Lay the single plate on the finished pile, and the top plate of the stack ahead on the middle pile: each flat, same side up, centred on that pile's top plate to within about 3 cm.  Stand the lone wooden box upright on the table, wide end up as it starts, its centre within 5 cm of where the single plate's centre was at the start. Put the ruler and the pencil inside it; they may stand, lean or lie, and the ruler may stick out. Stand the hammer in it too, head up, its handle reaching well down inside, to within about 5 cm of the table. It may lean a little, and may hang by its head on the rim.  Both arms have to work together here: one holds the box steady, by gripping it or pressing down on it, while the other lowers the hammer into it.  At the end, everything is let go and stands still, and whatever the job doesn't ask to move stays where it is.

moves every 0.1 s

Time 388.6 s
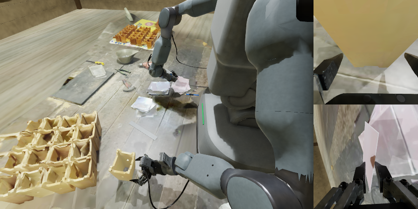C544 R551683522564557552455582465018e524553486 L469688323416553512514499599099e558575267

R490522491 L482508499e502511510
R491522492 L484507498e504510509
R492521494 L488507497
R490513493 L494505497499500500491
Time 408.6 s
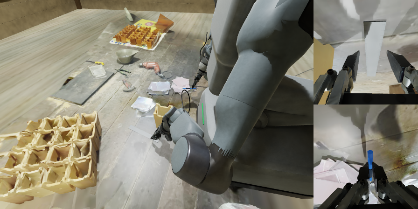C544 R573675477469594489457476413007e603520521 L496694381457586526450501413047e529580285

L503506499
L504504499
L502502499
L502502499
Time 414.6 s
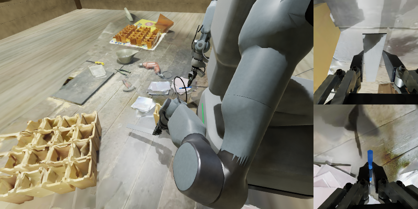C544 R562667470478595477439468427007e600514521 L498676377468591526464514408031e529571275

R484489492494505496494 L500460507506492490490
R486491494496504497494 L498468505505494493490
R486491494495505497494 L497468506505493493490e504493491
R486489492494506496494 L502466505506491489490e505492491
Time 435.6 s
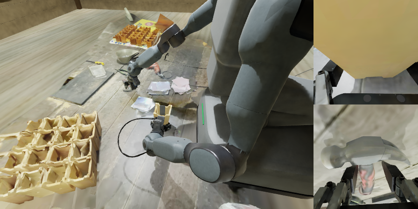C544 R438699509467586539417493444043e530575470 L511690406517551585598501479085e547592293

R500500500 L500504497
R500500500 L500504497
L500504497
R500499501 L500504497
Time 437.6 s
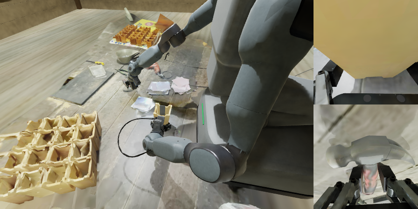C544 R439699510468586539417494444026e532574473 L511690406517551585598501479085e546592293

L500504497
L500504497
R508482495499501500490 L500504497
R509480494 L500504497
R510469487499501500490 L500504497
R515463470495502499490 L500504497
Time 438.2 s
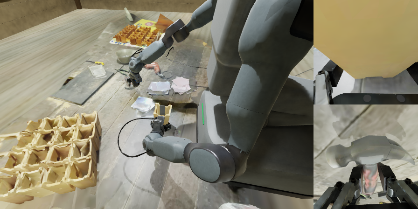C544 R446690508471587540415496448026e540571485 L511690406517551585598501479085e546592293

R517457466492503499490 L500504497
R518460461489505498490 L500504497
R518463455486506497490 L500504497
R519466456485507496490 L500504497
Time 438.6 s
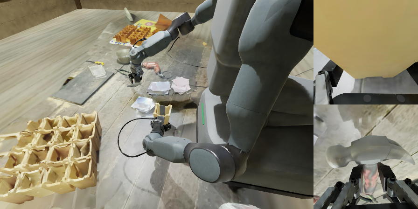C544 R455677496479593529411494455026e548566496 L511690406517551585598501479085e546592293

R519467459486508496490 L500504497
R520467459486508496490 L500504497
R520467458485507496490 L500504497
R520467459485507496490 L500504497
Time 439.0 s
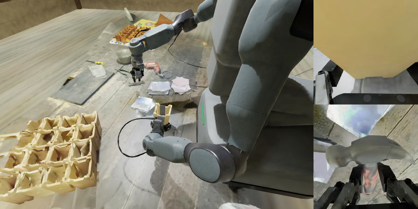C544 R466663477490599508405493470026e554563502 L511690406517551585598501479085e546592293

R521467460485508496490 L500504497
R522468460485508496490 L500504497
R522469460485508496490 L500504497
R519473465487507497490 L500504497
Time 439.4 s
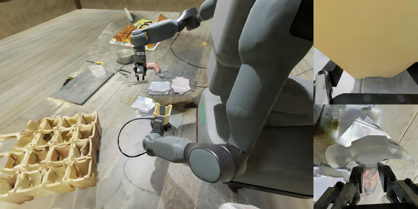C544 R474653462496599490402494482026e559562505 L511690406517551585598501479085e546592293

R516477471489505498490e509487511 L500504497
R516480474489505498490e508485512 L500504497
R515481475490505498490 L500504497
R517481473489505498490 L500504497
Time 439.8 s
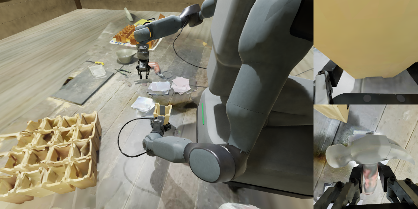C544 R481645451498596474400496491026e563558509 L511690406517551585598501479085e546592293

R517482472489504499490 L500504497
R516483474490505500490 L500504497
R518483471488505499490e517492508 L500504497
R518484473489504499490e516491508 L500504497
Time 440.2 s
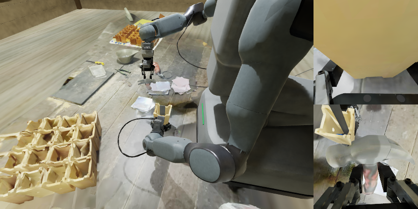C544 R489638438497590456400497500026e571556511 L511690406517551585598501479085e546592293

R518487476490504500490 L500504497
R520486471488505500490 L500504497
R519487474489504500490 L500504497
R519488473489504500490 L500504497
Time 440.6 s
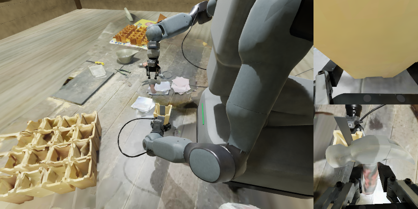C544 R496634429495583445400498507026e577555513 L511690406517551585598501479085e546592293

R519488471488504501490 L500504497
R520489472489503501490 L500504497
R520491472489504501490 L500504497
R519493471488504501490 L500504497
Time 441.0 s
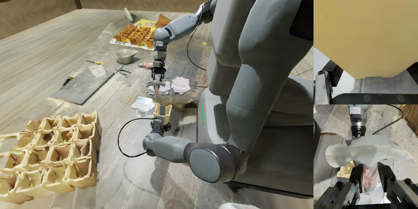C544 R503630416489572431401499515026e586554514 L511690406517551585598501479085e546592293

R520495473489503501490 L500504497
R513496483494502501490 L500504497
R510500487495502501490 L500504497
R508502486494502501490 L500504497
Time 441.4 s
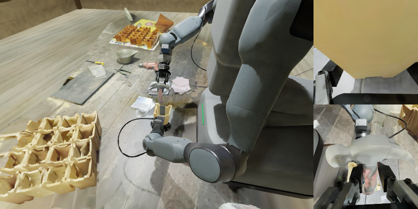C544 R508630410485565425402499519026e591554514 L511690406517551585598501479085e546592293

R510504487494501500490 L500504497
R507503489495501500490 L500504497
R505502491496501500490 L500504497
R505501492497501501490 L500504497
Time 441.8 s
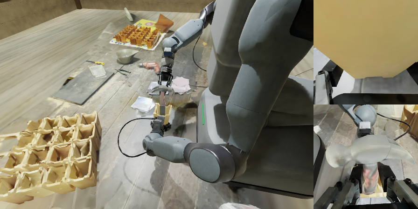C544 R510632407483561422402500521026e593555513 L511690406517551585598501479085e546592293

R505501492497501501490 L500504497
R506501492497501500490 L500504497
R505501492496500500490 L500504497
R503500493497500500490 L500504497
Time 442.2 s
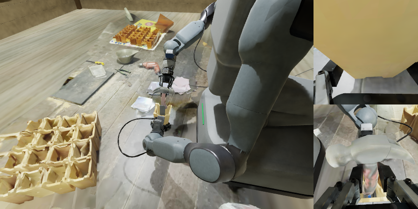C544 R512633404482558420402500522026e595556512 L511690406517551585598501479085e546592293

R502499496 L500504497
R501497497 L500504497
R501497497 L500504497
R501497497 L500504497
R501497497 L500504497
R501497497 L500504497
R500497498 L500504497
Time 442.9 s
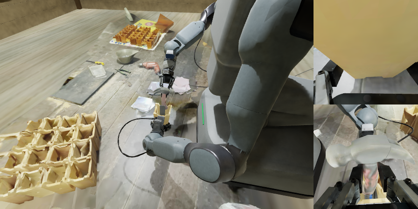C544 R512634404482557420403500522026e595556512 L511690406517551585598501479085e546592293

R500498499 L500504497
L500504497
L500504497
L500504497
L500504497
L500504497
L500504497
L500504497
L500504497
R500503500 L500504497
R501505500499500501490 L500504497
R502507500 L500504497
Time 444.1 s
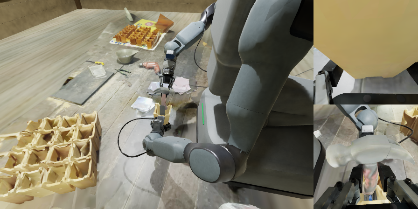C544 R512633403481556419402499522026e595557512 L511690406517551585598501479085e546592293

R502509500 L500504497
R501509500499500500490 L500504497
R501508500 L500504497
R502510501 L500504497
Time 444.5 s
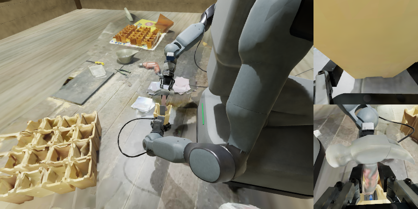C544 R513636403481555419402499522026e595558511 L511690406517551585598501479085e546592293

R502509500499500499490 L500504497
R502508500 L500504497
R502509500499500500490 L500504497
R503509500 L500504497
